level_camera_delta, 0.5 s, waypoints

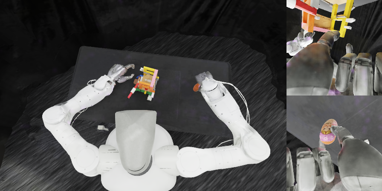R 349 1059 392, 25 97 1, 2 1 -100, 28, tips -44 -78 198, -44 -116 199, -24 -78 98, -3 -82 92, 18 -87 80. L -77 1058 491, 74 60 31, 4 -50 87, 31, tips -46 73 197, -45 112 197, -25 75 101, -5 78 96, 15 80 86. Camera 1288, -1 96 30, 100 1 0

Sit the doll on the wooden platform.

R335422577504469501472r500500500 L500500500500500500502t500501500i500499500l500500500
